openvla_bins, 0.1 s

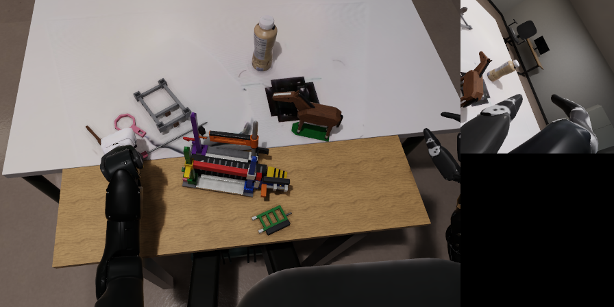R 381 -56 649, -59 -72 37, 37 -65 -67, 34, tips -1 89 172, -2 142 179, -14 100 120, -32 100 120, -50 102 118. L -247 -5 935, 19 32 93, -53 -76 37, 30, tips -1 98 165, -5 145 174, 7 102 116, 26 106 115, 44 111 111. Camera 872, 0 -45 -90

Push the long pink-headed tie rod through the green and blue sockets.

128 128 128 128 128 128 100 128 128 128 128 128 128 128 128 128 128 128 128 128 128 128 131 130 133 128 129 127 76 128 128 128 128 128 128 128 128 128 128 128 128 128 128 128
